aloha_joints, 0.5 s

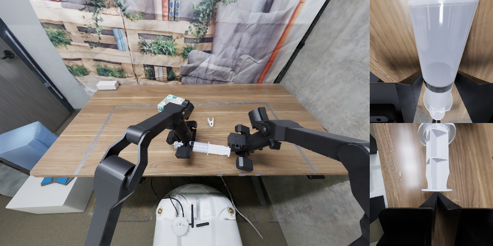R joints 1 109 70 -37 -19 -78, 394 -187 42, 25 34 -91, 96 -18 19, 0. L joints -25 139 116 -60 19 -102, 429 -9 25, -3 -35 -94, 97 -23 6, 43. Camera 95 21 554, 68 1 -73, 0 -100 -1
[-0.430, 2.421, 2.030, -1.051, 0.336, -1.782, 0.50, 0.011, 1.896, 1.230, -0.638, -0.339, -1.358, 0.00]

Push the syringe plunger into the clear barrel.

[-0.430, 2.421, 2.030, -1.051, 0.336, -1.782, 0.00, 0.155, 1.942, 1.280, -0.595, -0.300, -1.211, 0.00]
